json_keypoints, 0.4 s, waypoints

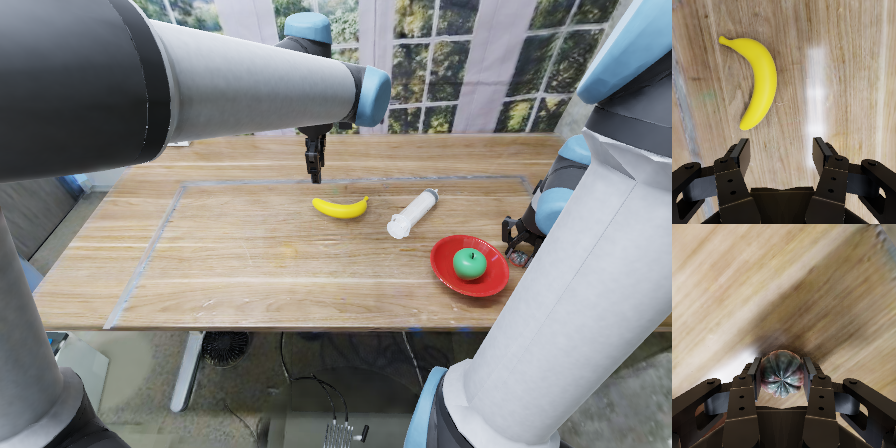R 471 -405 23, 0 0 -100, -64 -77 0, 34. L 603 66 177, 0 0 -100, -100 8 0, 54. Camera 7 12 628, 68 2 -73, 1 -100 -2
{"right": {"points": [471.1, -404.3, 142.7, 488.7, -383.8, 22.6, 453.8, -425.3, 22.7]}, "left": {"points": [602.0, 65.6, 297.3, 565.8, 68.8, 177.2, 639.5, 62.7, 177.5]}}

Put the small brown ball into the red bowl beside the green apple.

{"right": {"points": [470.9, -403.8, 169.5, 477.5, -396.4, 49.5, 464.6, -411.8, 49.5]}, "left": {"points": [602.0, 65.6, 297.1, 565.7, 68.8, 176.9, 639.5, 62.7, 177.3]}}
